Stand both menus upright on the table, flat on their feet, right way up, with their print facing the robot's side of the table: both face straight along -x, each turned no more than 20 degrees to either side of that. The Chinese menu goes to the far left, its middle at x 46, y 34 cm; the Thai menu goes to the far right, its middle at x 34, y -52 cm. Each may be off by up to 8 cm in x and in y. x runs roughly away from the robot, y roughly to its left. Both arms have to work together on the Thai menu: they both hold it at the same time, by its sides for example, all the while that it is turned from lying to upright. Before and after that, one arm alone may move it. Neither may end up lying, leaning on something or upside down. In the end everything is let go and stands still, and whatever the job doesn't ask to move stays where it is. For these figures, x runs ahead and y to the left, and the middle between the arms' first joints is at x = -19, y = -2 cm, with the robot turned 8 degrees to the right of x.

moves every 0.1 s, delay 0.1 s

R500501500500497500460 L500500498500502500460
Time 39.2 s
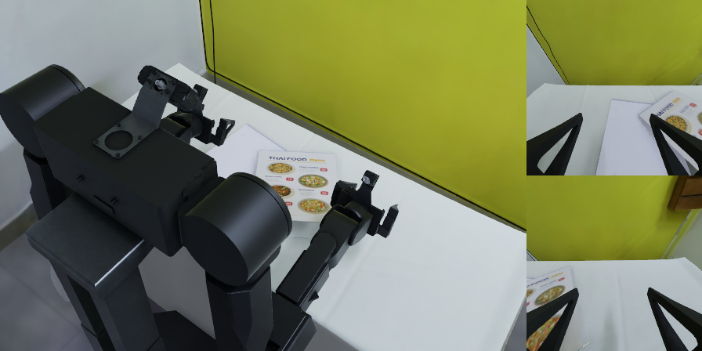C549 R562749454554536576581500442099e501748349 L469751523555537575581500441099e389748432

R500501501500495500460 L501498498501503499460
R503504500498490499460 L499497495502506500460
R504507501498486499479 L497497492503509500479
R508508499497484498495 L495496491503511500500
R507507501497483499500 L497497491503511500500
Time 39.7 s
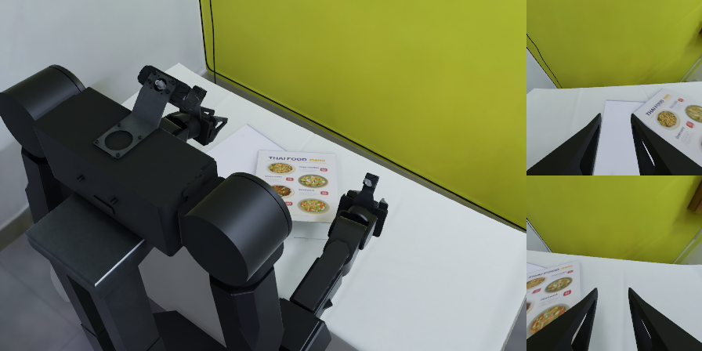C549 R560751454537537585592499461043e510745344 L471750519565535567572499431043e384747434

R508506502497484498500 L497495491504511500500
R507508502497483498500 L499496489503512500500
R504510503497482499500 L498497489503512500500
R505510502496483499500 L499497490503511500500
R505510503497483499500 L499499489503511500500
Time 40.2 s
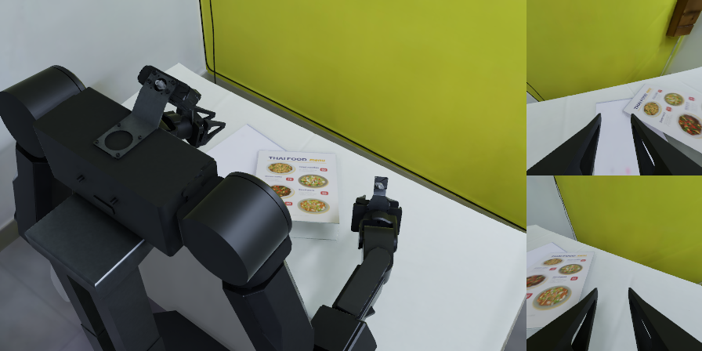C549 R562753455509539592600496492043e529737340 L471748514579530554556502417043e374742438

R505510504497483499500 L500499488502512499500
R506511502496483500500 L498501489502512500500
R506510502497483500500 L497501491503511501500
R507510502497484499500 L497503491502511501500
R507512502496484499500 L499503489501512500500
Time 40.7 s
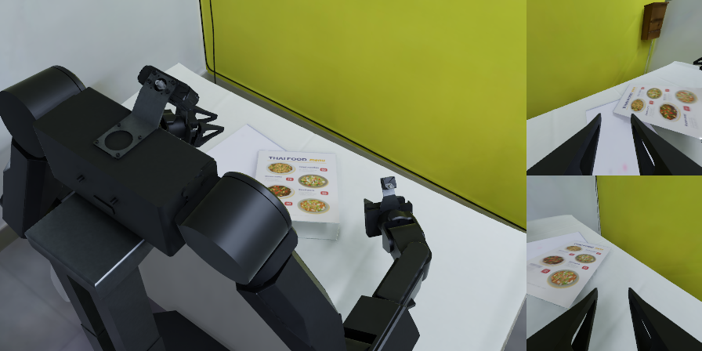C549 R562755456479540589596494526043e545728345 L472745507590525536536505407043e366738444

R506513501495483498500 L498504491502511501500
R507512501496484498500 L499502492502511501500
R507510501496484499500 L499500492502511500500
R506511501496484499500 L500498494503511500500
R506511501497484499500 L501497496503511500500
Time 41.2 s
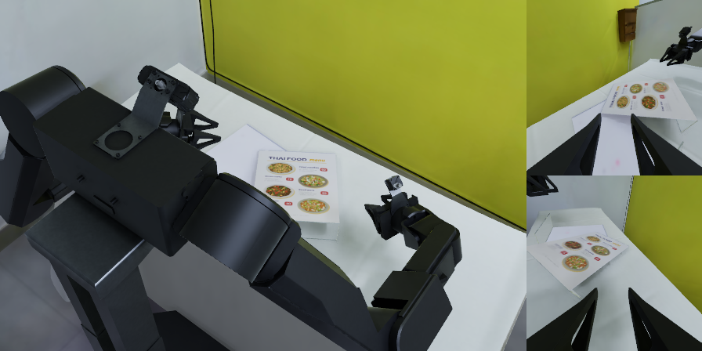C549 R562759457452544576582493556043e558717357 L471745500596524517515508401043e361733451

R505510500496484499500 L501497495503512499500
R503511498496483499500 L501497495503511499500
R502510498496483498500 L500499495503511500500
R501512496495483497500 L501498494503511500500
R499512497496482498500e511469541 L501498496503511500500
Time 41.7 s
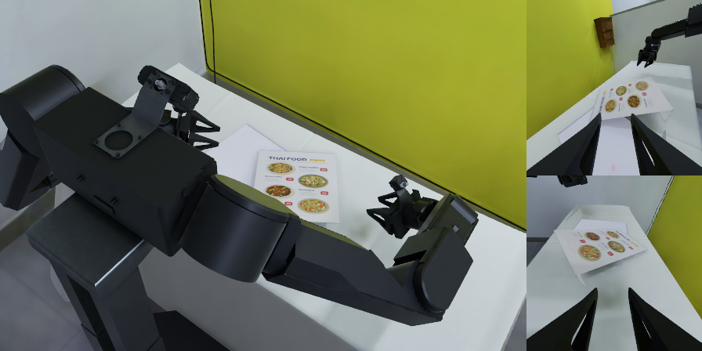C549 R563762456432546556561493579043e567704374 L472743494598521496493511401043e360729458

R496514496496482498500e506475543 L500498495503511500500
R492516497496481497500 L500499496504511500500
R488516493497481498500 L500499495504511500500
R488517491497482498500 L501498496503511500500
R486515490498484499500 L501499497503509500500
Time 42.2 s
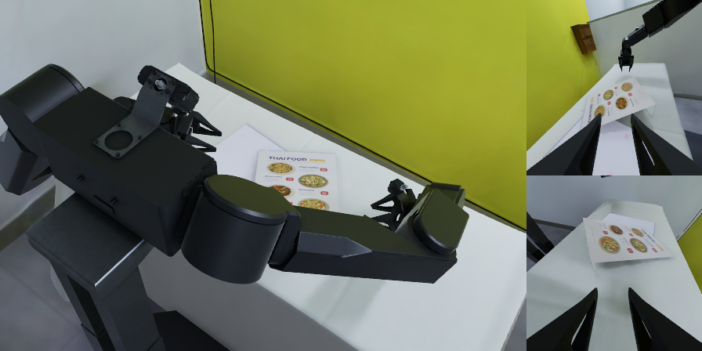C549 R559767452418548530531494595043e568696389 L472741487595519475472516405043e361725465

R487512491499488499500 L501500500503506500500
R488509492500490499500 L500500500502505500500
R489508493500491500500e498495511 L500500501502504501500
R490505496499494500500e498494512 L500500504502502501500
R494504497498494498500 L500500503502502501500
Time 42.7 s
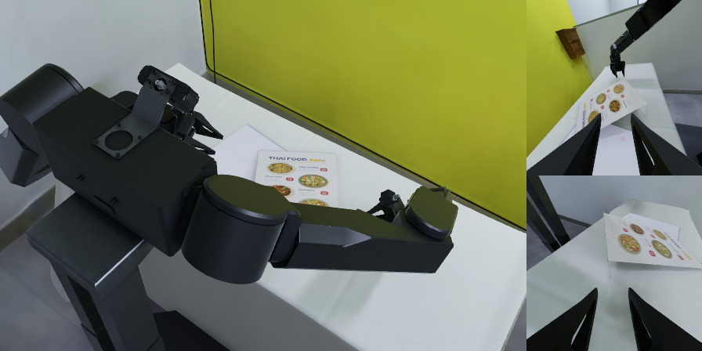C549 R554772448414548517517496598043e567695394 L472741485592519467463518409043e362724469

R495501500501495499500 L500501502501502501500
R492503498500494500500 L500500503502502500500
R490504497500493500500 L500500503502503500500
R489505498500493500500 L500500503501503501500
R490504499500495500500e497496511 L501500504
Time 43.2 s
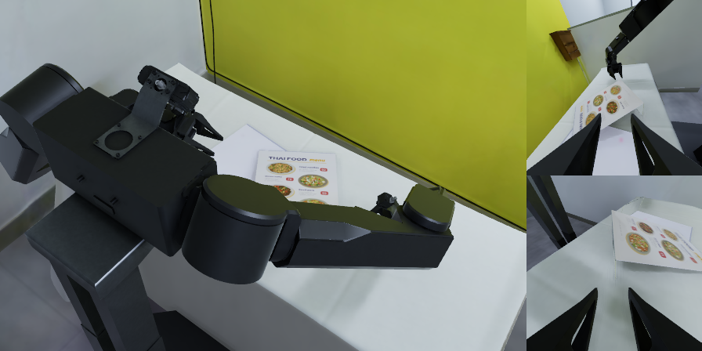C549 R553773447413549512511495599043e566694396 L472741484590519462458519411043e363724470

R492503500500497500500e498496510 L500500505
R497501499499496499500 L500500504
R498499502 L500500504
R498500503 L500500504
R497500503 L500500504
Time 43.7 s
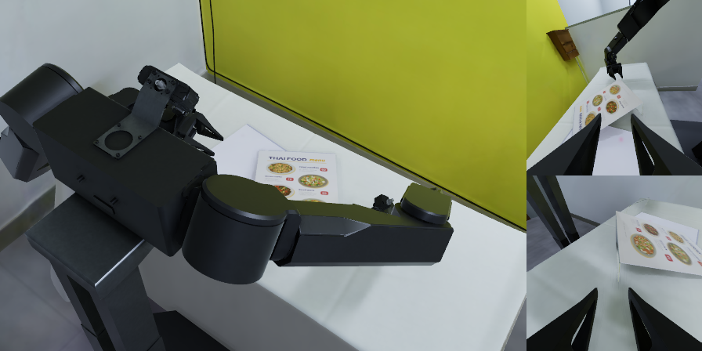C549 R552774446413548510509495600043e566694398 L472741484590520461458519411043e363723471

R498500503 L500500502
R499500502
hold
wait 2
R495504501
R489508502
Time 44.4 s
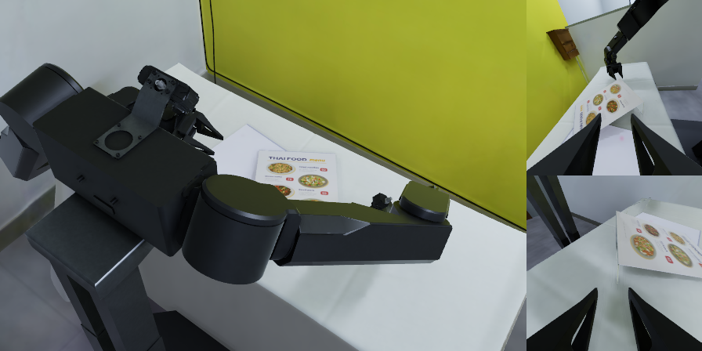C549 R551774447413549509507495600043e565694399 L472741485590520461458519411043e363723472

R476514503
R467517504
R459518503500500504500
R460516503501500504500
R470509504502500504491
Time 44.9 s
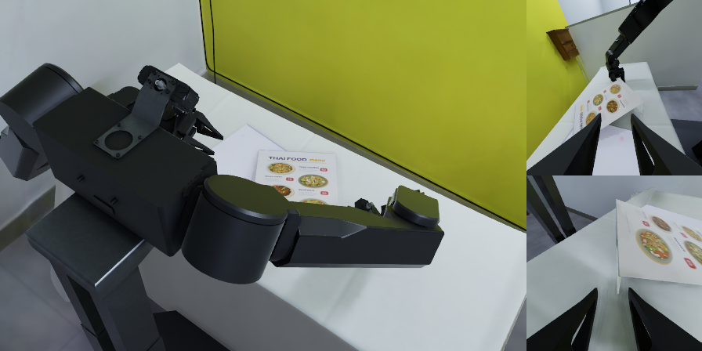C549 R540782448415551508507495600043e563698399 L472741485590520461458519411043e363723472

R479504502501500503491e497504502
R488501502501501502461e499500503
R493502497499498501466
R498498500500500501481
hold
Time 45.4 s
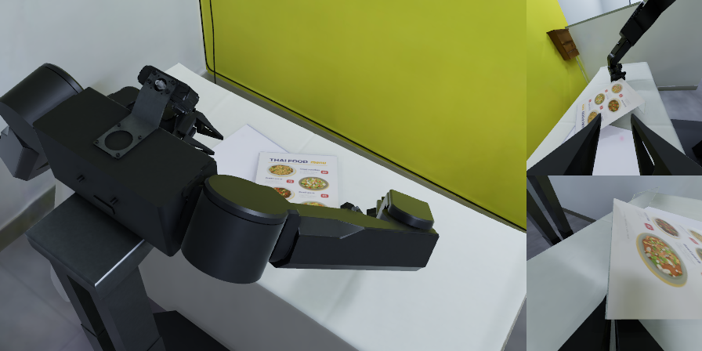C549 R535784449413549509507495600002e562700400 L472741485590520461458519411043e363723472

R498498501
R498498500
R499492500 L502501497499500499500
R499485500 L504502494498500498500
R500473500 L508506486496500497500
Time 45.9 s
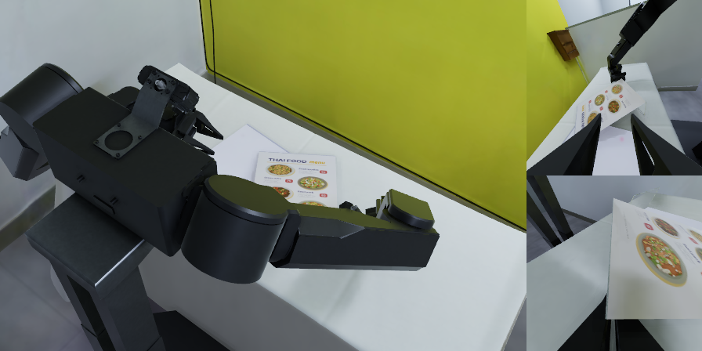C549 R534783448414550508507496600002e563699398 L472740485590519461458519411043e364724471

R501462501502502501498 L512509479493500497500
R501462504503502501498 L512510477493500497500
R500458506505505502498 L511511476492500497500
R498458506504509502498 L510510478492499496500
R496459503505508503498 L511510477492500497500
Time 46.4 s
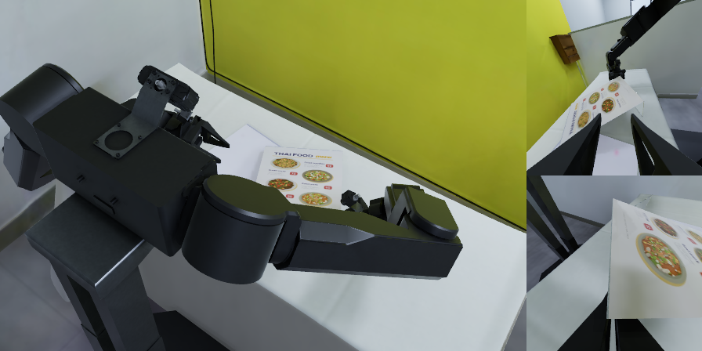C549 R534768447415551515516499599002e570693388 L477742478592510461460515410043e366728467

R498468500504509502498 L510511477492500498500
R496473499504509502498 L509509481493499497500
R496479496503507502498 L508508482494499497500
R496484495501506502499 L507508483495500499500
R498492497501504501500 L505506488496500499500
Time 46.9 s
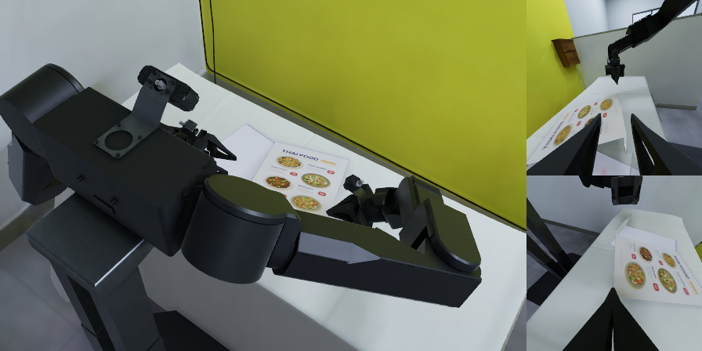C549 R534756448417548529531495595000e574690374 L481745471592503461460509409043e369732463

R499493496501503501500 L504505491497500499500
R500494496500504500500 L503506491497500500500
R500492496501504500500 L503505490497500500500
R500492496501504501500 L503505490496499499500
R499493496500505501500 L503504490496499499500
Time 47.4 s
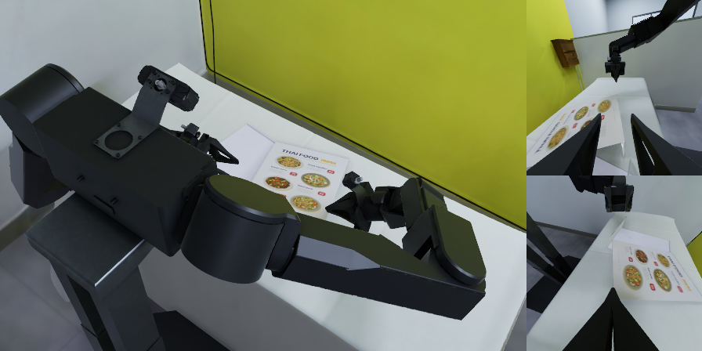C549 R533752447419547534536495593000e574690369 L482745470592502461461508408043e370733462

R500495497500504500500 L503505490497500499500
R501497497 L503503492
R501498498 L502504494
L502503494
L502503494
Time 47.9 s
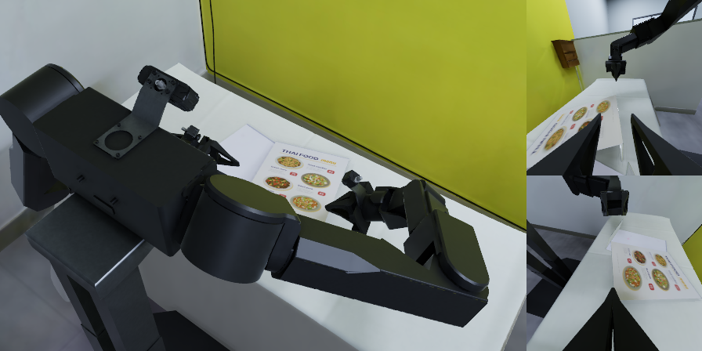C549 R533751446420548536539495592000e574690367 L482746469592501461461508408043e370734460

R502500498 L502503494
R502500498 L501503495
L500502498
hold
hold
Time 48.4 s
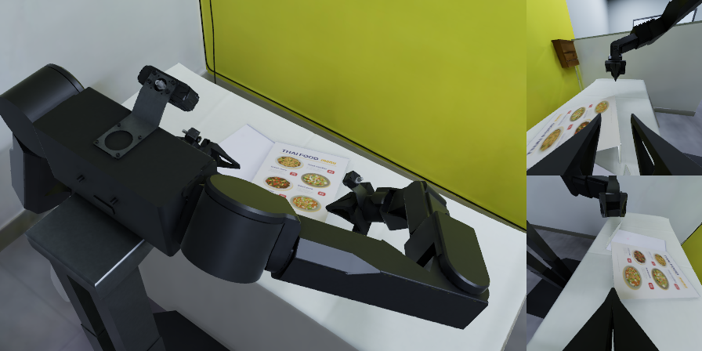C549 R533751446420547537539495592000e574690367 L483747468592500461461506408043e370735459

hold
R505505500500500501540
R510509500500500502540
R521520501499500501535
R527527502498500502515
R521526503497500501500
R516529502498499501500
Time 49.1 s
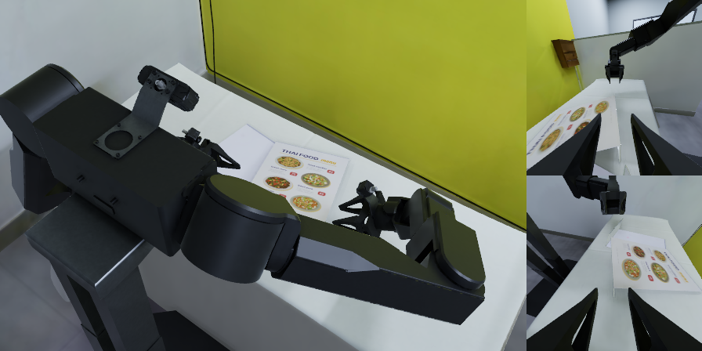C549 R541758445417543536539496592043e573692371 L483747468592500461461506408043e371735459

R513532501501497502500
R509534499
R499531497499497501500
R492529495501496501500
R485529496498497500500
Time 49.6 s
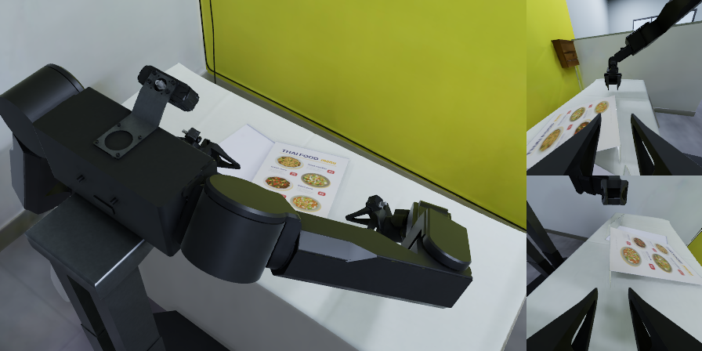C549 R544769446414538535534492594043e571696379 L483747468592500461461506408043e371735459

R482523498497498500500
R479517506
R473517511
R466516512
R466513513
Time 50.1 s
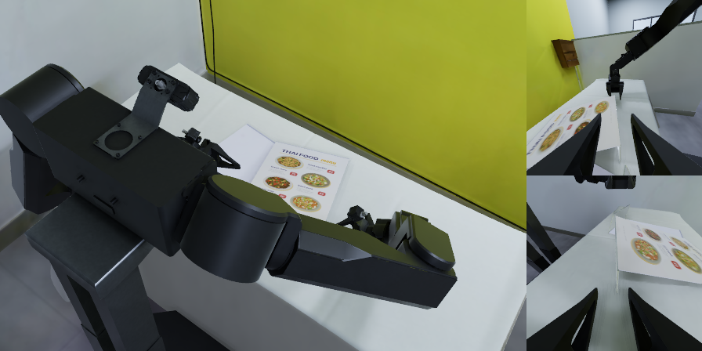C549 R533779447414539532533495594043e567702382 L483747468592500461461506408043e371735459

R476508511500499501491
R482504509501499501491
R491501506501500501461
R495500503500500501466
R496500502500500501481
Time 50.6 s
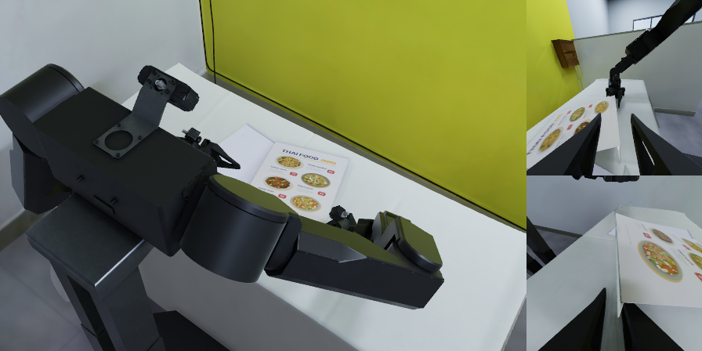C549 R527782450414539533533494594002e564706384 L483747468592500461461506408043e371735459

R496500502
R496501501
R496501501
R498495500
R499490500
R504475498501500500498
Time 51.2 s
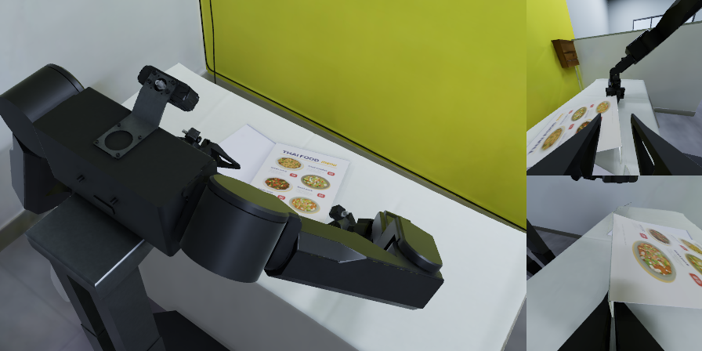C549 R526781450414539533534495594002e565706383 L483747468592500461461506408043e371735459

R509464496501502500498
R511469497e510489478
R511466502504501500498
R507461503504501500498
R504463502504501502498
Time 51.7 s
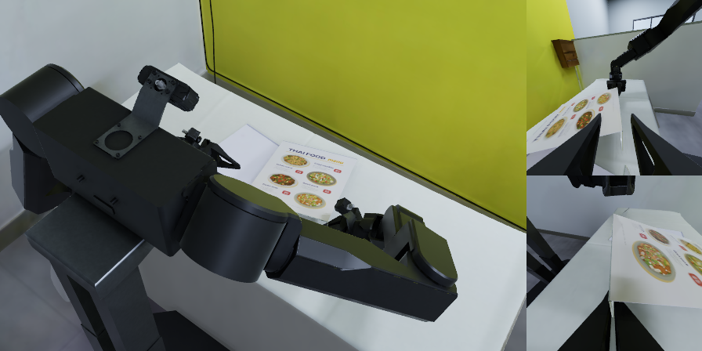C549 R528770446414539533536499593002e568702375 L483747468592500461461506408043e371735459

R511465503505501500498
R512468503503502499498
R510465505504501500498
R510468506505501500498
R507477507504501499498
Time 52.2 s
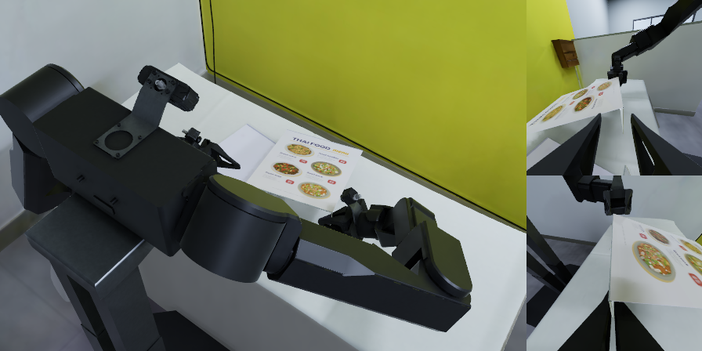C549 R531759445415538536538498592002e571698369 L483747468592500461461506408043e371735459

R506480505504500499498
R506480505503500500498
R507478506503501500498
R509479507504501499498
R508480505504501499498
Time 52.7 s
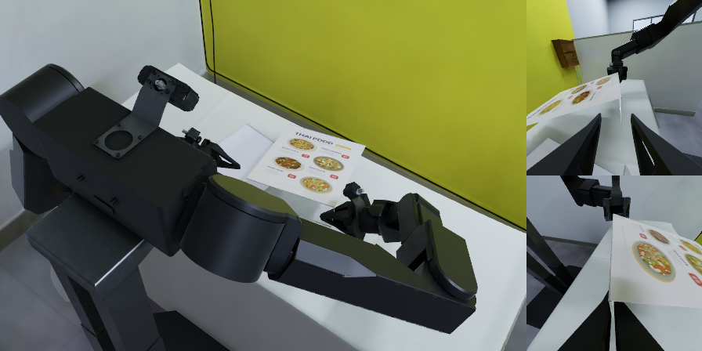C549 R531755444415538536539499592002e572696367 L483747468592500461461506408043e371735459

R507480505504501499498
R507480505504501499498
R506483506503500499498
R506486506503500499498
R505487507504501500498
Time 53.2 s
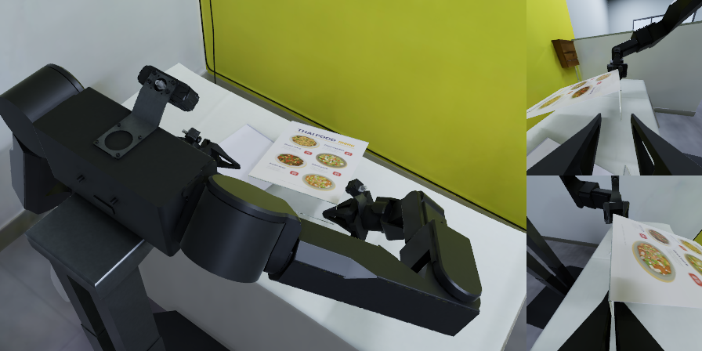C549 R532753444415538536539498592002e573694365 L483747468592500461461506408043e371735459

R504488507504501500498
R504489506503500500498
R504489505
R504491505
R503494503
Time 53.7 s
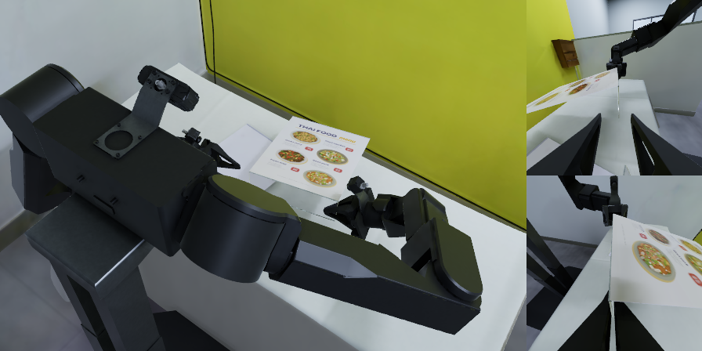C549 R533750445415537538539496592002e573694366 L483747468592500461461506408043e371735459

R502498501
hold
hold
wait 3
L506499497500500501500
L513498494500500502500
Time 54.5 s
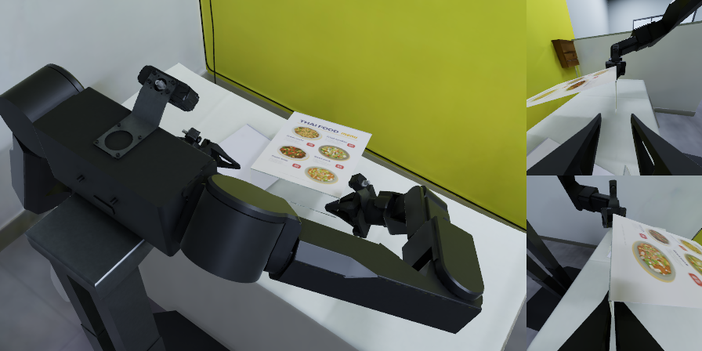C549 R533750446415537538539495592002e573693366 L483747468592502461461506408043e372736459

L524494488
L532494484500501500500
L536491485
L535491487
L525494491501501498491
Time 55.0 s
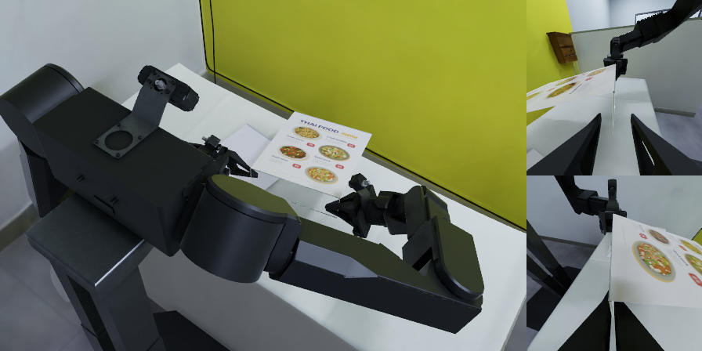C549 R533750446415537538539495592002e573693366 L496747461592503462461504408043e380740457

L517498494501501499491
L508500500501500500461
L504499502501500500467
L503498502501500500481
L503497501
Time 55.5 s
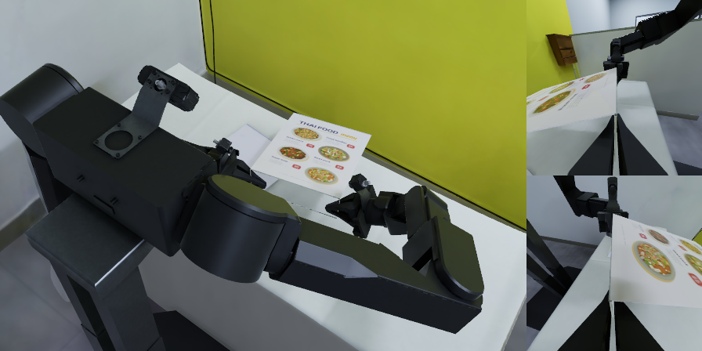C549 R533750445415537538539496592002e573693366 L500747460593502462462504408002e384741456

L503497501
L502497501
R500500501503501498498 L503498503503502498498
R501500503505502496498 L504499505506502496498
R502499505510503493498 L506501509510503493498
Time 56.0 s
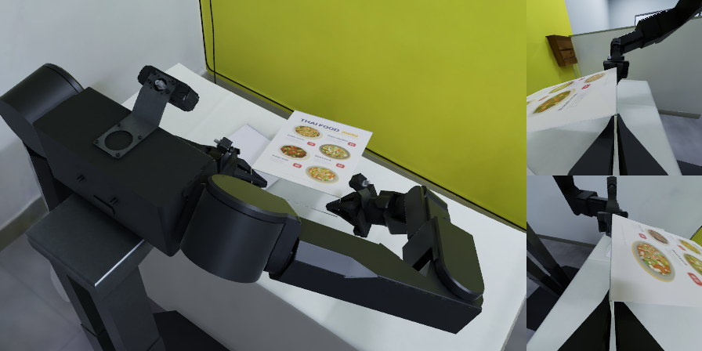C549 R534749447417538541541491591002e573693364 L501747461592502461461509408002e386741458

R503499507513503490498 L507503511513504490498
R503498507514504490498 L508502513515505490498
R501498507515503490498 L507501513515506490498
R500498507515503490498 L506500513515506490498
R500498506514503490498 L506500513514505490498
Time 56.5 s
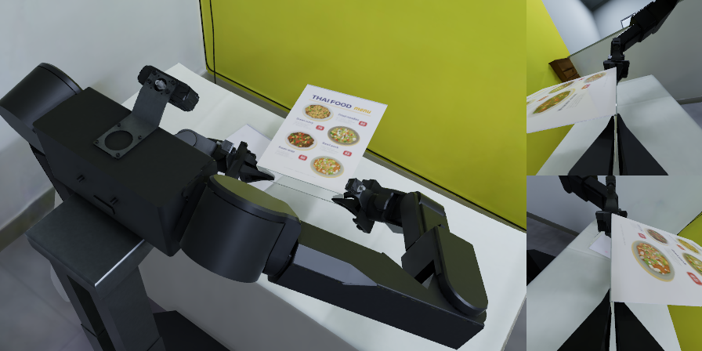C549 R538748452428540557542459581002e573693358 L506748468589495455460540417002e391738467

R500497505514503490498 L506500511514505490498
R500497505514504490498 L506500511515505490498
R500497505514504490498 L506499512515506490498
R500497505514504490498 L506499511515506490498
R500499504514503490498 L507498511514505490498
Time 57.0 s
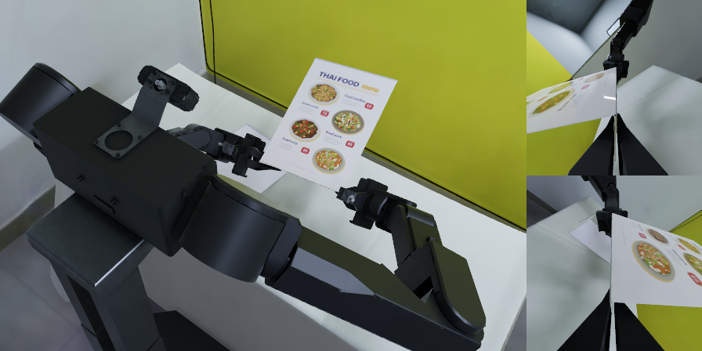C549 R540747456441536572536432564002e571696352 L509748475584492446465568436002e398733477

R500497504514503490498 L506497511514505490498
R499498503514504491498 L507497510514505490498
R501497503514505490498e491514489 L508496510514505490498
R501498503514505490498 L508496510514505490498
R502498504514505490498 L508496511514504490498
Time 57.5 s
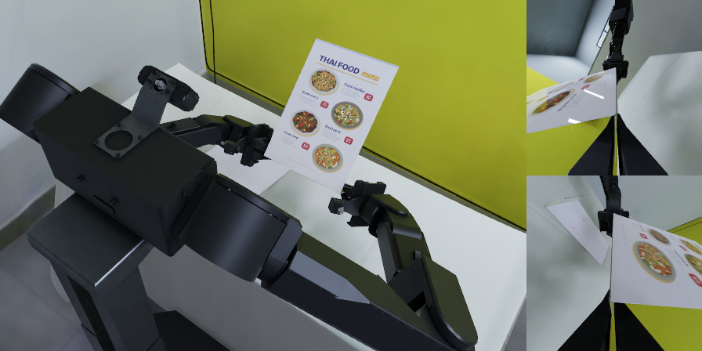C549 R542745459452525584523411539002e568701348 L513746480578492438477589460002e404729483

R501499504514504490498 L507495511514504490498
R501500503514504490498 L508495510514504490498
R501502503513505491498 L507496509514504490498
R500502503513505491498 L507497508514504490498
R500503502513505491498 L506496508514505491498
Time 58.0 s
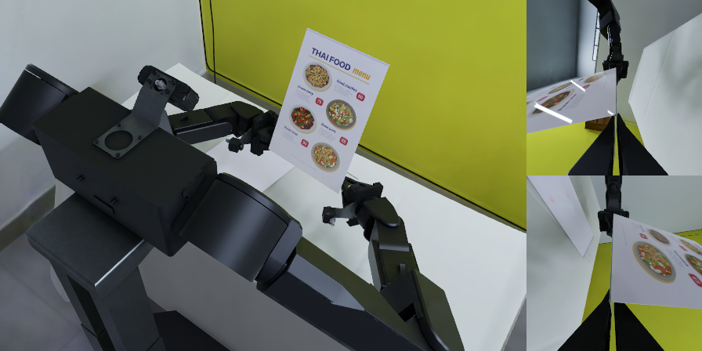C549 R543742461462509592505401512002e564706347 L516743485572495431495599488002e412726487

R500503502513505491498 L507496508514505491498e516485514
R500504502510504493498 L505497506510503493498e512486513
R499506501506503497498 L503499504507502496498
R497506501502501499529 L500501502503501499498
R497506500500501501529
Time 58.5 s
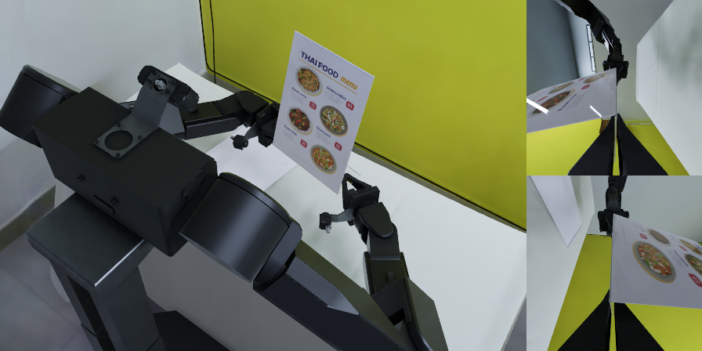C549 R544741463467498594493400495009e561711347 L518742488568499427505600503002e417722490

R498504499500501501521
R498506498 L501495500
R499506499 L501495500
R498505499 L501495500
R497504499 L501495500
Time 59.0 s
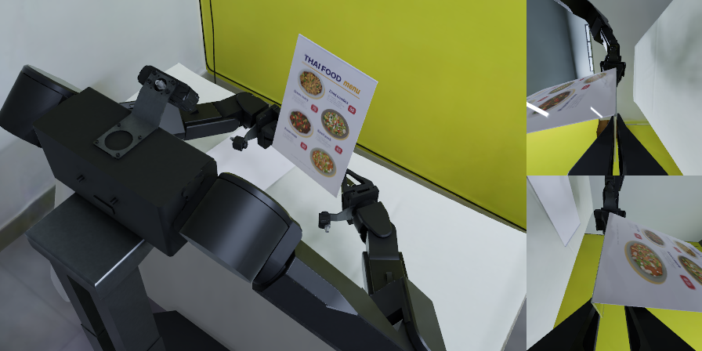C549 R544741463467497594494400494029e561712347 L517744487568500427503600503002e417722490

R500504492499500500515 L501495500
R503503485499500500515 L501495500
R509503473499500500508 L501496501
R514500464499501501500 L500499502e500492507
R516500466 Le500491508
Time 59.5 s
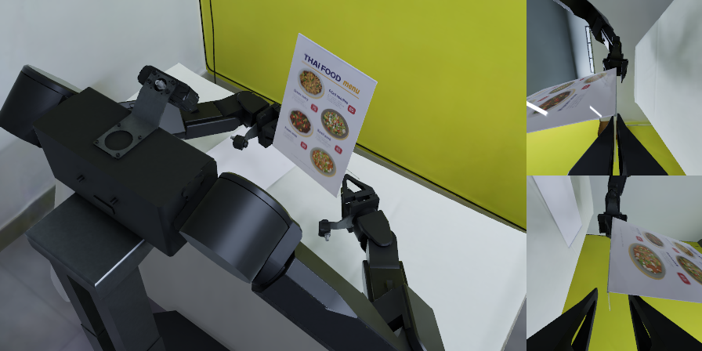C549 R545742455468496595495400495043e560711342 L519741487568497427507600503002e417721491

R509494475500505507500 L497505503501498502498
R504486482501508514500 L495506507500494501498
R497483485502508516500 L494506506500489500498
R496482487501508516500 L495506502499485500498
R497482490502508516500 L493507499499484500498
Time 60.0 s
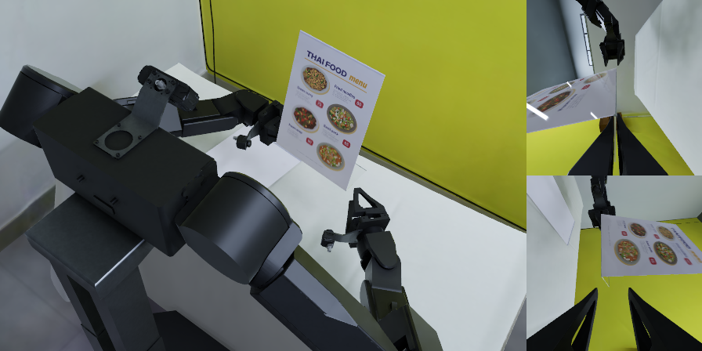C549 R548738446483490598516402493043e559707333 L520742490578501437504600506002e413721491

R496481490502507515500 L494505498499483499498
R497483489502508516500 L496502497499483498498
R497482489502508516500e492498484 L497501495500484498498
R496482490501508516500 L498502495499484499498
R495481492502509516500 L498502494499484499498
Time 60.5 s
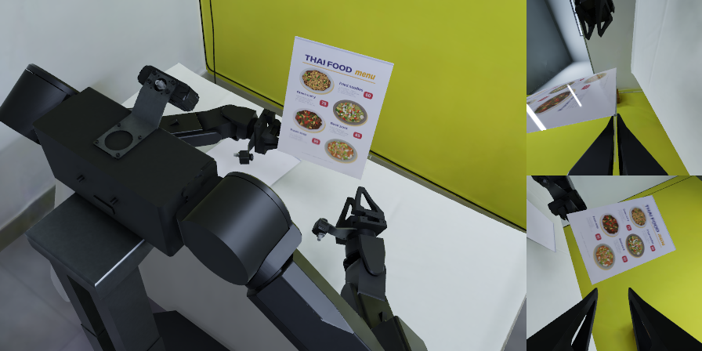C549 R547731442503486599542410486043e556707327 L520746492594503466500600509002e402727486

R492480494503508516500 L498503493499484498498
R492480496503508517500 L498502491499484498498
R491481498502508517500 L500505490499483499498
R488480500503508517500 L501504487499484498498
R487479503503508516500 L505502484498485497498
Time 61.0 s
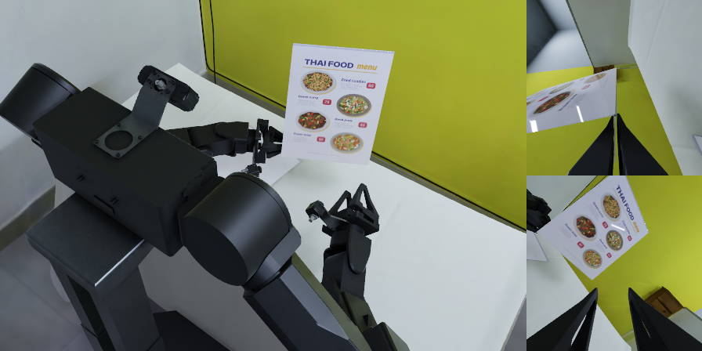C549 R545724440525488596562425475043e552711325 L519750494600505500495599512002e397732478

R486480506503508517500 L509502481498485496498e505514480
R485478508504509517500 L510502481498485496498
R484478510504509516500 L509505479498486497498
R481476515504509515500 L510508477497485497498
R481475518504509515500 L511510476497485498498
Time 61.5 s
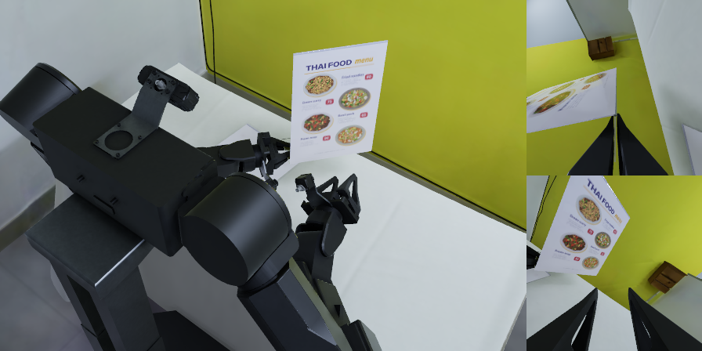C549 R539719443546498589574445461043e543724332 L521753492595502532493599513002e400739468

R479472524505509515500 L512509480498485498498
R477474526504509515500 L512509483498484497498
R483481519504504509500 L509509486497491498498
R483482519504504508500e473521538 L509512484496492499498
R483487520500507510500e466522547 L507514487498487500498
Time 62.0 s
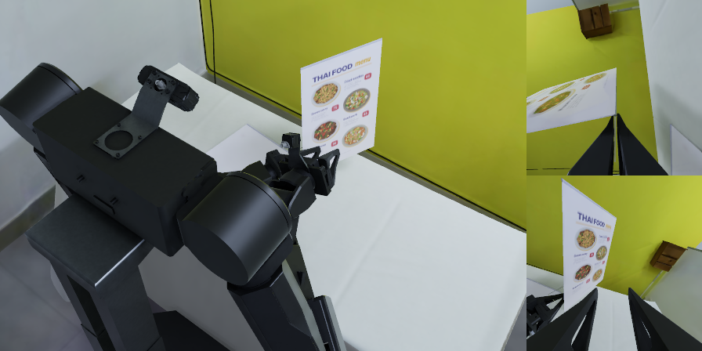C549 R532711452560507580575461447043e527740352 L525756489583500555492599512002e408745456

R481484523504505511500 L510512484497491499498
R488483519503505508500 L512510481497494498498
R492492515498506506500 L507509487499492499498
R488489519501504507500 L508511487498493500498
R490490516502503506500 L509509486497495499498
